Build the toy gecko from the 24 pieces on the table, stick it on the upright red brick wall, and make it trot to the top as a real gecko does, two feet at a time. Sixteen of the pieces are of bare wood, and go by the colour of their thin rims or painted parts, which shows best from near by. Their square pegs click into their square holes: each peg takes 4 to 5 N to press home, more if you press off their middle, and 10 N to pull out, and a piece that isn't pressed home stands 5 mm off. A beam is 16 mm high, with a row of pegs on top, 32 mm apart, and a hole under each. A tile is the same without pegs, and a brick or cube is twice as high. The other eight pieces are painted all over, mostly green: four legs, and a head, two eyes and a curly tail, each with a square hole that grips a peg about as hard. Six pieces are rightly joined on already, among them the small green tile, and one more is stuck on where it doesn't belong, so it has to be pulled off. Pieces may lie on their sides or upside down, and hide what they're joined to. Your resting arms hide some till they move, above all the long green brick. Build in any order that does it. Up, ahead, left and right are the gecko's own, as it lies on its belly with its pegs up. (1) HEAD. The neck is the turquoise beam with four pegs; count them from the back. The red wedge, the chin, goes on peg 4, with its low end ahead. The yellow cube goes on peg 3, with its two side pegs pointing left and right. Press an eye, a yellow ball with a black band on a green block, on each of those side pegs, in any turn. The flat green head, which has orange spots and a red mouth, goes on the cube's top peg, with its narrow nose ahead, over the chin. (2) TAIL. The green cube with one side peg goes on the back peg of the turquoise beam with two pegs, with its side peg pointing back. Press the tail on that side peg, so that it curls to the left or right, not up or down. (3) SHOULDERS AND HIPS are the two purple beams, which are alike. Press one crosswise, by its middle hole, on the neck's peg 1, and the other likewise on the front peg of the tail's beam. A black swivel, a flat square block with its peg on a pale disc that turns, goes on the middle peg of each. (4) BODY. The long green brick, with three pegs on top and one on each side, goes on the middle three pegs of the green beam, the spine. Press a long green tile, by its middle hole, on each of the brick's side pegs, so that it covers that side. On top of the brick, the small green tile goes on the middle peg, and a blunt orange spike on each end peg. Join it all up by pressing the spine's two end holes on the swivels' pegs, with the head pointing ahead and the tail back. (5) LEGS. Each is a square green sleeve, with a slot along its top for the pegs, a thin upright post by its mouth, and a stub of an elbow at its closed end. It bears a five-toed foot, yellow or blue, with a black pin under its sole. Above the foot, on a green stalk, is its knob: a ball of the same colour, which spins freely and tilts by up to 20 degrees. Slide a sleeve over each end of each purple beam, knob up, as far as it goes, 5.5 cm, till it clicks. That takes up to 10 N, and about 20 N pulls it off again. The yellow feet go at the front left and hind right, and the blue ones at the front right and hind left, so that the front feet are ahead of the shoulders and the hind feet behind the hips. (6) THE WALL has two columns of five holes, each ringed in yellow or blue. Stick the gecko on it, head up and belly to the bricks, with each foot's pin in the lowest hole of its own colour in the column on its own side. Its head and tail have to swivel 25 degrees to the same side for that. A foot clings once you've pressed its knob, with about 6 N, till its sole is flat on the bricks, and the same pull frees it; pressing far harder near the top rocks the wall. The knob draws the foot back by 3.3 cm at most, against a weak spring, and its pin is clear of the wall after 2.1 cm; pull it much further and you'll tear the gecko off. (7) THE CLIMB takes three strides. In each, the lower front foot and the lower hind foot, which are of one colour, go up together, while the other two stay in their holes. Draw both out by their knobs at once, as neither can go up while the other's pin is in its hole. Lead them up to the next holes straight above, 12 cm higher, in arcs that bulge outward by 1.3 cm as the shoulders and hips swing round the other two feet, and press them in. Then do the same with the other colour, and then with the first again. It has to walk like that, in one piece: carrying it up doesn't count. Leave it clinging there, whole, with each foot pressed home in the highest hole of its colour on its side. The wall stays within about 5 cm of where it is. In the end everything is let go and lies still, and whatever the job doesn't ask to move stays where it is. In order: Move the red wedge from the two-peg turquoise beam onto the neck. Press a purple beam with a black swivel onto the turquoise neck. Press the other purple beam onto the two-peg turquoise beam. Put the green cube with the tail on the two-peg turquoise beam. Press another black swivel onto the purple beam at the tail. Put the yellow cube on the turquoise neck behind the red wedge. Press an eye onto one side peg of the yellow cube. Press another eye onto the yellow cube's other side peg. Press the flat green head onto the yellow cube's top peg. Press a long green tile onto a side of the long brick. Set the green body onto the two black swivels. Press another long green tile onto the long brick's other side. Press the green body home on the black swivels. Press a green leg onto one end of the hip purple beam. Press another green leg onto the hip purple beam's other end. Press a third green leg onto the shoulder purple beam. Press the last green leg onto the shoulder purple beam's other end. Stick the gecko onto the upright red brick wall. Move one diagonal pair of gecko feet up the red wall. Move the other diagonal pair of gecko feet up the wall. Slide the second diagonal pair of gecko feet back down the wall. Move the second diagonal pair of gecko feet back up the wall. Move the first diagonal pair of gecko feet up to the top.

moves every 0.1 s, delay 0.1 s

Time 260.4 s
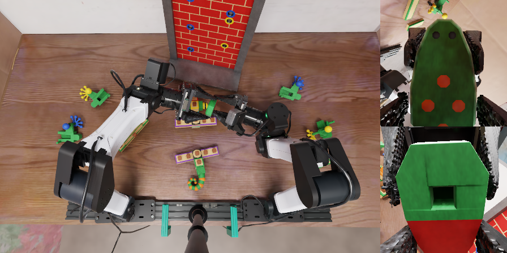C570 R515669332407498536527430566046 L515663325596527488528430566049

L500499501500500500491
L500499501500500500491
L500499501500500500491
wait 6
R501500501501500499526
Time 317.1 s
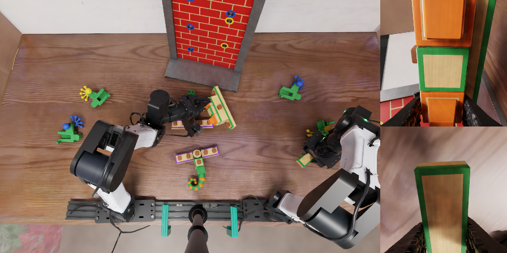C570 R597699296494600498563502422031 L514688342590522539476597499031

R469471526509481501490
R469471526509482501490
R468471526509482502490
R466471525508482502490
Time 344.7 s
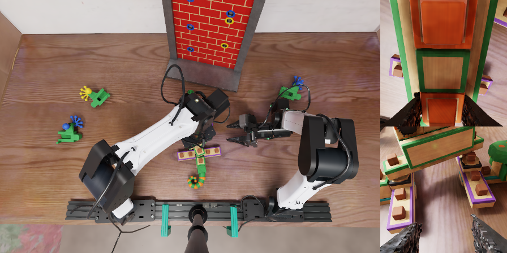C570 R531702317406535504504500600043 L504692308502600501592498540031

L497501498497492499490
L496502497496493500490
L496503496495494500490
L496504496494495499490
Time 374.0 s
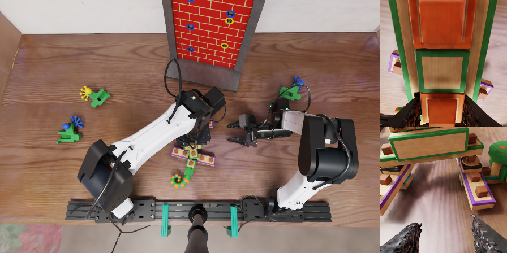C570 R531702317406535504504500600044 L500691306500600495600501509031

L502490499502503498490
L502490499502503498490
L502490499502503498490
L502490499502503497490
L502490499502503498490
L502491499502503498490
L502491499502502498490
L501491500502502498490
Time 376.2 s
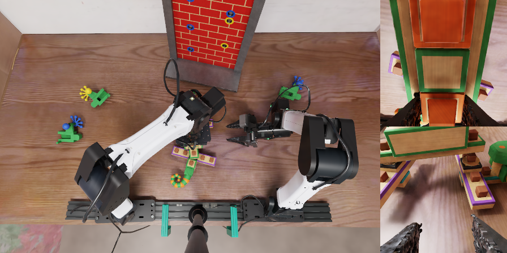C570 R531702317406535504504500600044 L501689305502600497600499507031

L501498501
L501498501
L501498501
L501498501
L501498501
L501498501
L501498501
L501498501
L501498501
L503501502500501499490
L504504503
L503504502
L502505502499501501490
L502506502
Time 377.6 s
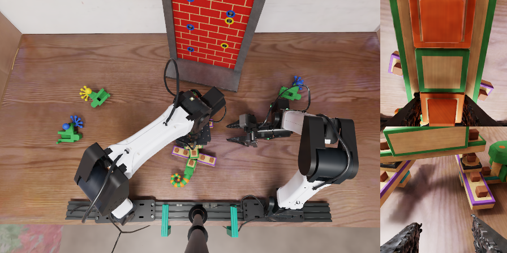C570 R531702317406535504504500600044 L501689306502600497600498506031

L502507502
L502508502
L502509501498500502490
L502511501497500502490
L502513501497500503490
L502514501497500503490
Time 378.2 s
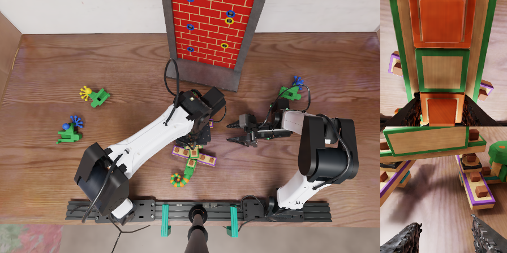C570 R531702317406535504504500600044 L501689306502600497600499505031

L502513501497500503490
L501511501498500502490
L501510502
L501510501498500502490
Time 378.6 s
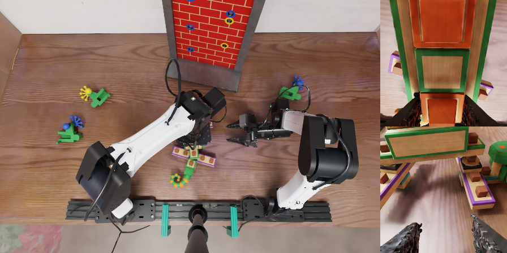C570 R531702317406535504504500600044 L501690305501600497600499505031

L501510501498500502490
L501510501498500502490
L501510501498500502490
L501510501498500502490
L501510501498500502490
L501509501
L500506501
L500503500
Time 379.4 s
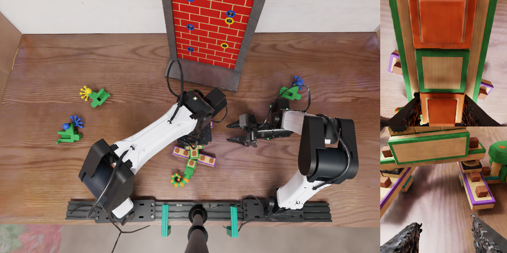C570 R531702317406535504504500600044 L501692306500600496600500505031

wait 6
L500502499
L500502499501500500490
L500503499503500500490
L500504498503500500490
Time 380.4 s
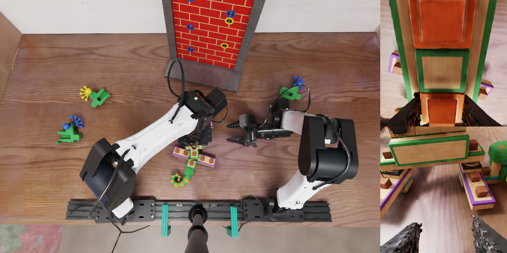C570 R531702317406535504504500600044 L502692306500600496600500505031

L499505497504499500490
L496504496504499501490
L496503497503499500517
L496502497502499500517
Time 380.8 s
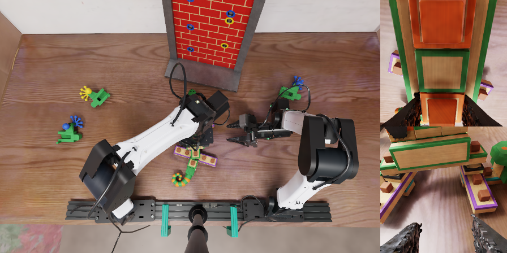C570 R531702317406535504504500600044 L503693306500600499600500504035

L495502497501499501511
L494502495
L494502495
L493502496
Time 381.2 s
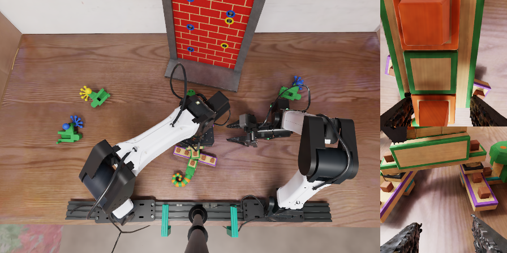C570 R531702317406535504504500600044 L503693306501600500600499504045

L493502496
L493502496
L493495500
L492488504
L493484513
L497483521503499499500
L495490526
L493497525
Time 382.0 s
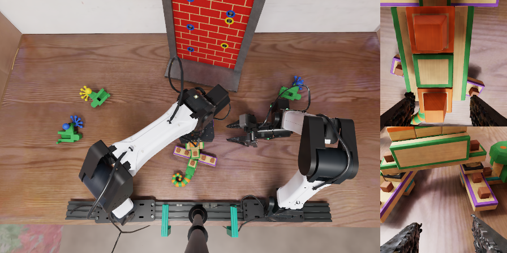C570 R531702317406535504504500600044 L503687310502600501600498504045

L493502525
L493504522501500502500
L494504517
L494505514
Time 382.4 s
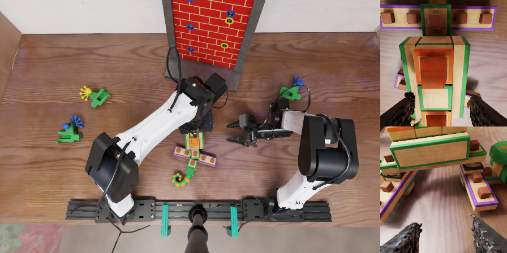C570 R531702317406535504504500600044 L503688316502600501600498505045

L494506512
L493507512
L494507511
L495507511
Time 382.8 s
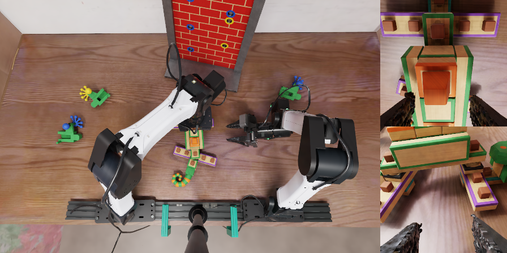C570 R531702317406535504504500600044 L502690319501600500600499504045

L495508510
L495508509
L494507506501498502500
L494506504501498503500
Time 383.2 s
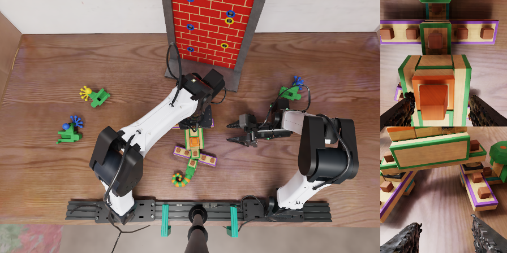C570 R531702317406535504504500600044 L503691320502600501600498504045

L493505504501498503500
L493505503501498503500
L494506503
L494505503
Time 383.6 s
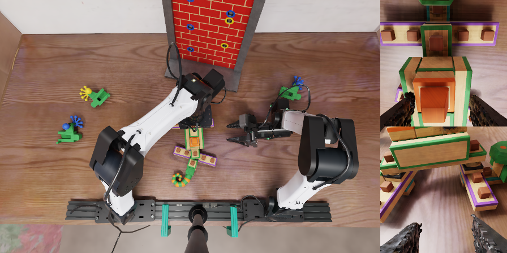C570 R531702317406535504504500600044 L502691321501600502600499504045

L494506502
L494506502
L494505502
L494505502
L494506502
L494506502
L494505502
L494505502
L494506502
L494506502
L494506502
L494505502
L494506503500498502492
L493506505500498501492
L493507506501498500500
L492507506
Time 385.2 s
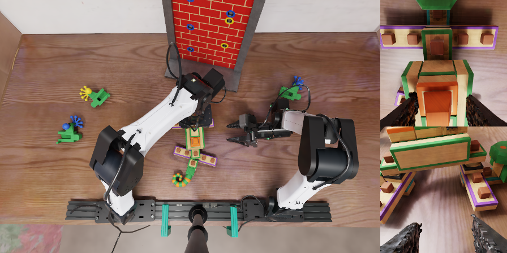C570 R531702317406535504504500600044 L502691322502600503600498504039

L493506500
L495504496
L495504496499499502482
L495504496499499502482
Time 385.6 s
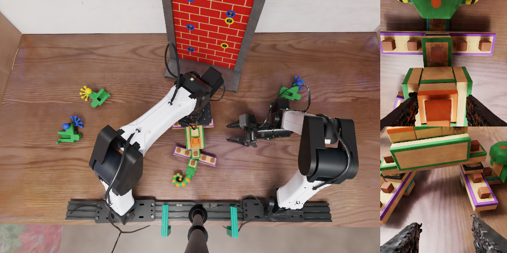C570 R531702317406535504504500600044 L502691324503600505600497505035

L494504497499498502490
L494504497499498502491
L494504497499498502491
L494504497
L494504497
L494506497
L495507497
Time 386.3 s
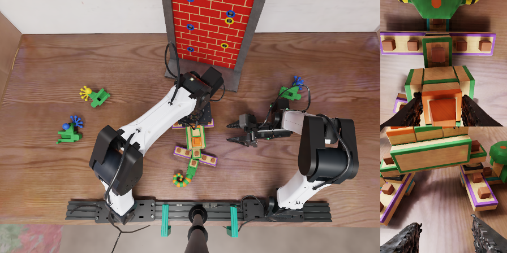C570 R531702317406535504504500600044 L502691324503600505600497506031

L492515493496499504490
L490523489493499506490
L487530485490500508490
L484538481488500510490
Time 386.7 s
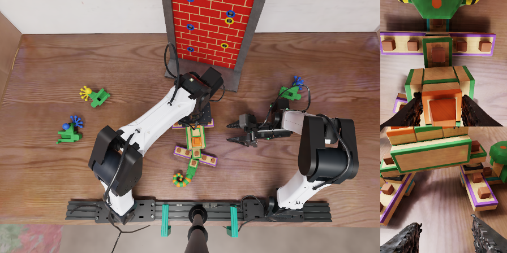C570 R531702317406535504504500600044 L502691324503600505600497506031

L485537482488500509490
L486537483488500509490
L487536483488500509490
L490528487491500507490
L493521492494500505490
L495515494496500503490
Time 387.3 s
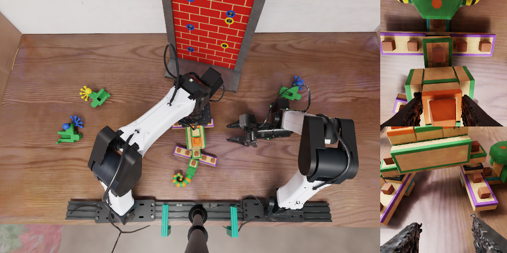C570 R531702317406535504504500600044 L502691324503600506600497506031

L496508497498500502490
L496508496498500502490
L496509496498500502490
L496509496498500502490
L496509496498500502490
L496509496497500502490
L496509496497500502490
L496509496497500502490
L496509496497500502490
L496509496497500502490
L496508496497500502490
L496508496498500502490
L496508496498500502490
L496508496497500502490
L496508496497500503490
L496508496497500502490
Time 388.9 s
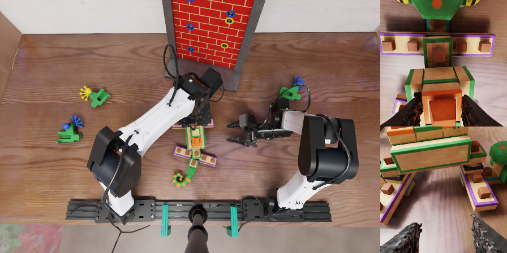C570 R531702317406535504504500600044 L502691324503600506600496506031

L496507497498500502490
L495507497498500503490
L494506497498499503490
L493505497498499504490
L493505498499499504490
L493504499500499504490
L493504499499499504490
L493504499499499504490
L493504499499500504490
L493504499500500503490
L493504499500500504490
L493504499499499504490
L493504499499499504490
L493504499499500504490
L493504499499500504490
L493504499499500504490
L493504499499499504490
L493504499499499503490
L493504499500499503490
L493504499500500503516
L493504499499500504516
L495502500500500502511
L501496504
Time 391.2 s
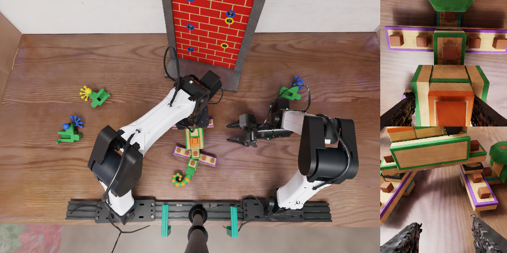C570 R531702317406535504504500600044 L500693322499600503600501506045

L502495505
L502495505
L503495504501500499500
L504495503
L506496503500500498500
L507496504
L508496503
L509496503499500497500
L509496503
L509496503
